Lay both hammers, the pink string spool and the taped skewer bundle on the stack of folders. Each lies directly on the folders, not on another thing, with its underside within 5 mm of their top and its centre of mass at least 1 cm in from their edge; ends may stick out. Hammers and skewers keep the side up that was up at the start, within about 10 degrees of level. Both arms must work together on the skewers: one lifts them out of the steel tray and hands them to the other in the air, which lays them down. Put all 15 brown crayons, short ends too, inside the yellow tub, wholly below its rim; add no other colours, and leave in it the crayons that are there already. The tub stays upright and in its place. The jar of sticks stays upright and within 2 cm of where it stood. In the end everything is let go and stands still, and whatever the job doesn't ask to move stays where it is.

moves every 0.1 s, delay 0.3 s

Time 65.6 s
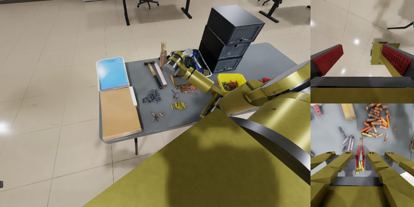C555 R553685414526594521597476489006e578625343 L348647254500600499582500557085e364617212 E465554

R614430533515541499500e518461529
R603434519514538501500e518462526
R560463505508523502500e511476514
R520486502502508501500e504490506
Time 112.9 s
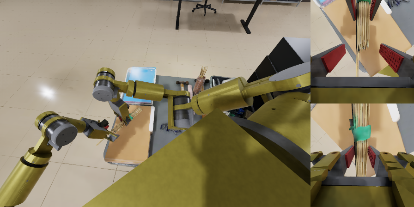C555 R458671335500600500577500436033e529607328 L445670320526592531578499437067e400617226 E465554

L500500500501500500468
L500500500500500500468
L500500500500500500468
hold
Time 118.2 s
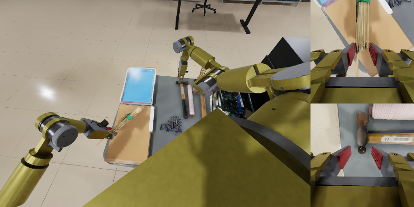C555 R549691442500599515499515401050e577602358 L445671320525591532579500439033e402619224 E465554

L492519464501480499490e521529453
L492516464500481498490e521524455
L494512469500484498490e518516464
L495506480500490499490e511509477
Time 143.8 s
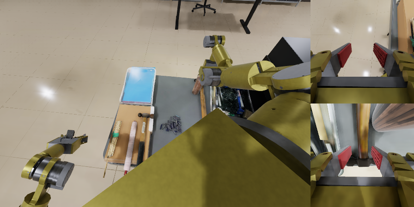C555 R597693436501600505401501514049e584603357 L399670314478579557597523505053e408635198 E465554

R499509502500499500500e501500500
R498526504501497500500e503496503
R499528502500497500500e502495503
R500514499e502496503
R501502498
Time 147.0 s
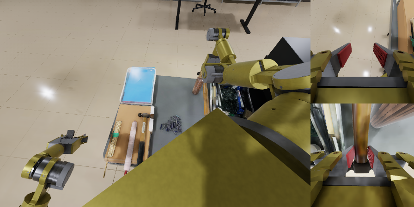C555 R598679440499600506401498516030e587597360 L399670314478579557597523505053e408635198 E465554

R524405487500511499490e530456509
R523426483499509498490e525462505
R515455488499506498490e516476502
R506483496e506491500
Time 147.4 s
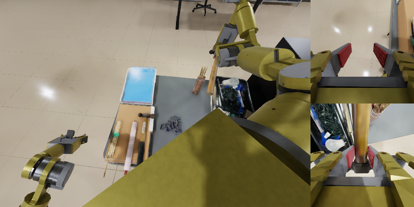C555 R607634442500600507407498536030e599578368 L399670314478579557597523505053e408635198 E465554

R501497499
hold
hold
hold
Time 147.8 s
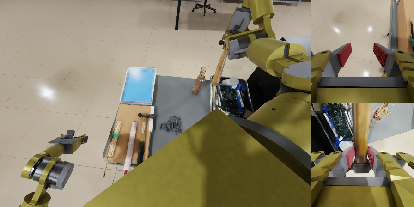C555 R612618438502600505409500542030e605569369 L399670314478579557597523505053e408635198 E465554

R494504502e497502500
R476513505499499498490e488507502
R452526507498497495490e476512504
R427539507498495494490e464518504
R405550502498494494490e453523502
R385558491499492494490e445526498
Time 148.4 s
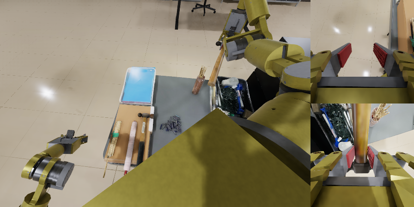C555 R605622439505600504409502542030e601571369 L399670314478579557597523505053e408635198 E465554

R370563476500490495490e439528492
R360564457500489497490e435528486
R355563437500488500490e433526479
R358557418500488502490e435524473
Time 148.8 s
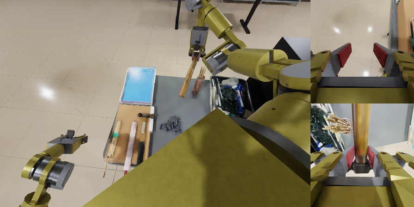C555 R562644437513599504407511534030e581580369 L399670314478579557597523505053e408635198 E464554

R371547406500489503490e440519469
R384537400499489505490e445515466
R401527400498491506490e453512466
R423518410498493506490e463508469
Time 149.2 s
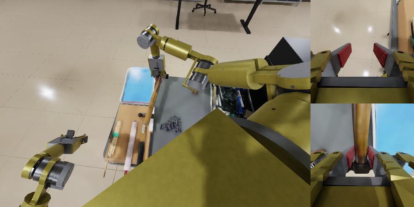C555 R502669409511599507402509520030e554591360 L399670314478579557597523505053e408635198 E464554

R446510429499494505490e474505476
R470505457499496503490e484502485
R489501485e493499494
R498500498
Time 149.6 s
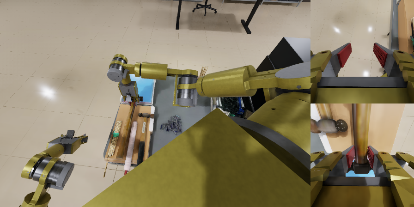C555 R466679372503600505400502509030e536595347 L399670314478579557597523505053e408635198 E464554

hold
hold
hold
R500508499e498502497
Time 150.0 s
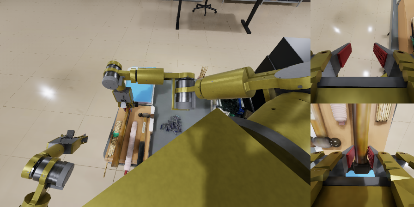C555 R459681362500600505400500506030e533596344 L399670314478579557597523505053e408635198 E464554

R499524499e498506493
R500527499e497506493
R501514499e498503496
R501503499
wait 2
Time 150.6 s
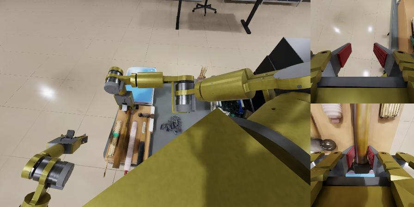C555 R459688362500600505400500507030e533598342 L399670314478579557597523505053e408635198 E464554

hold
R500500500500500499518
R500500500500500499518
R500500500500500500518
R500500500500500500507
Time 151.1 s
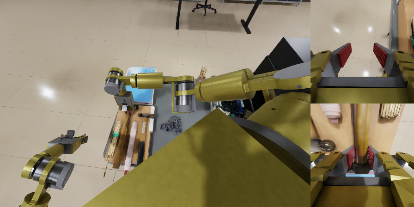C555 R459689362500600505400500507030e533598342 L399670314478579557597523505053e408635198 E464554

hold
hold
hold
R500494500
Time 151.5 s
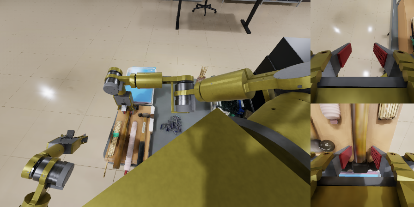C555 R458688362500600505400500506046e532598342 L399670314478579557597523505053e408635198 E464554

R500488500
R500486501
R500486501
R499486500
R499492500e500502498
Re500504497
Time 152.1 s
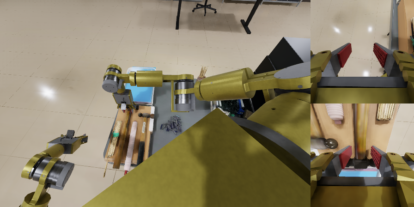C555 R458684362500600505400500506046e532597343 L399670314478579557597523505053e408635198 E464554

hold
hold
hold
hold
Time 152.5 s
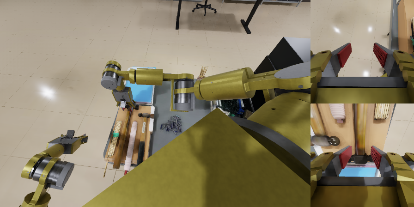C555 R458680363500600506400500507046e532596343 L399670314478579557597523505053e408635198 E464554

R497477503499500502500e504492509
R495434506496498507500e510476525
R496425507495497508500e512472528
R499461507498498504500e506484514
R499492504
hold
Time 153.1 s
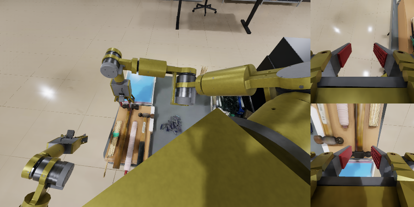C555 R457664363494600501400494504046e534592348 L399670314478579557597523505053e408635198 E464554

hold
hold
hold
hold
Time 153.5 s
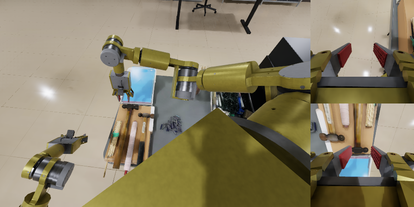C555 R456657364492600500400492503047e535588351 L399670314478579557597523505053e408635198 E464554

hold
hold
hold
hold
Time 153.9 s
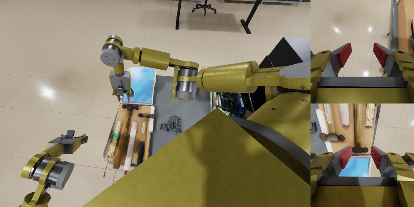C555 R456657364492600500400492503047e535588351 L399670314478579557597523505053e408635198 E464554

hold
hold
hold
hold
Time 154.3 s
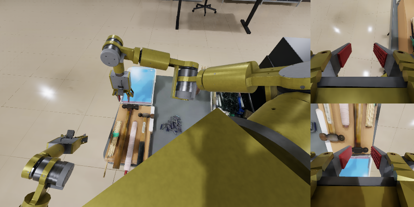C555 R456657364492600500400492503047e535588351 L399670314478579557597523505053e408635198 E464554

done
